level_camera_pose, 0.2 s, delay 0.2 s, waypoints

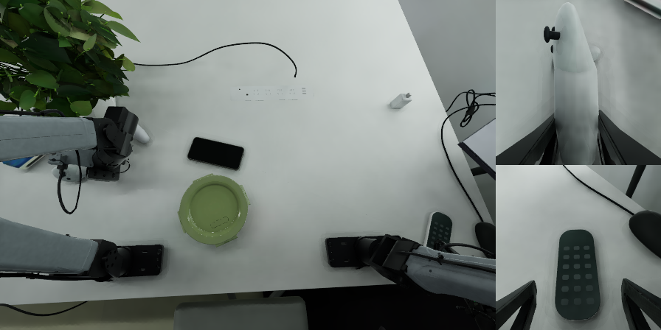R 516 493 -59, 37 58 72, 89 1 -46, 79. L -421 534 159, -71 70 -7, -10 0 99, 36. Camera 552, 2 95 31, 100 -2 0
R629623235537558572589501454079 L395634290429570493490500599036

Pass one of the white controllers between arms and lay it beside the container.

R628621238537558572589501454080 L396631290429570492489500599000
